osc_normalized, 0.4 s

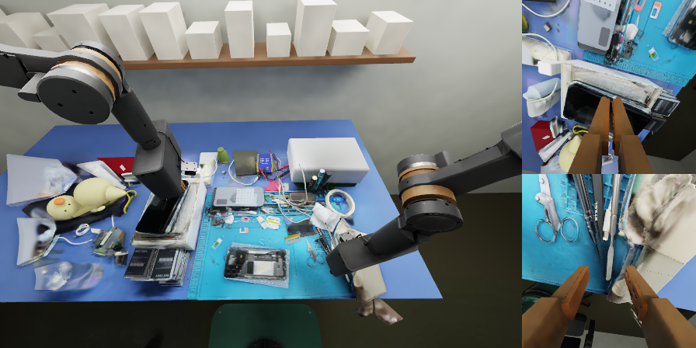R 321 -207 50, 0 0 -100, 26 -96 0, 31. L 474 207 168, 0 0 -100, -97 -26 -1, 2. Base. Camera 231 -2 538, 60 2 -80, 0 -100 -2

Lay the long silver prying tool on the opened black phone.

[-0.039, -0.047, 0.007, 0.000, 0.002, -0.163, 0.15, 0.000, 0.000, 0.000, 0.000, 0.000, 0.000, 0.95, 0.000, 0.000, 0.000]
